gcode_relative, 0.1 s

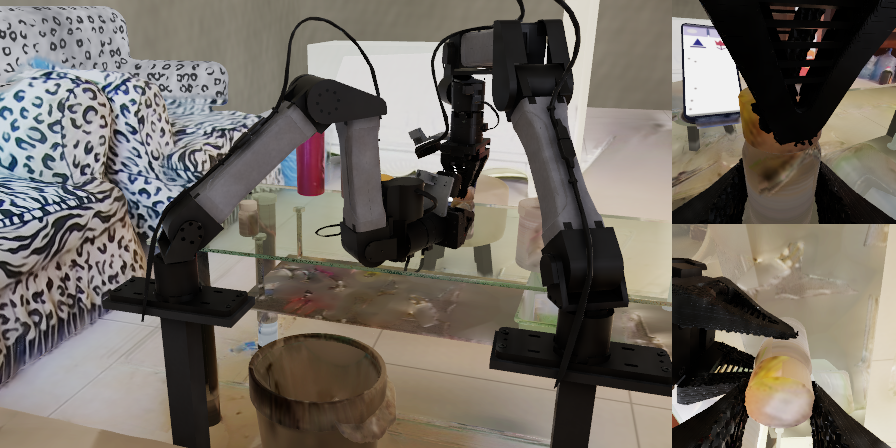R 404 -83 94, -2 -1 -100, 98 -18 -1, 39. L 397 -79 45, 91 -41 -1, -41 -91 1, 43. Camera -756 -209 412, 90 29 -32, 31 -95 0

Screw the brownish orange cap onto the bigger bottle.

T1 G91 G1 X0.0 Y0.0 Z0.0 A-0.3 B-0.2 C-3.7 S0.0
T2 G91 G1 X0.0 Y0.0 Z0.0 A-0.1 B0.3 C0.0 S0.0
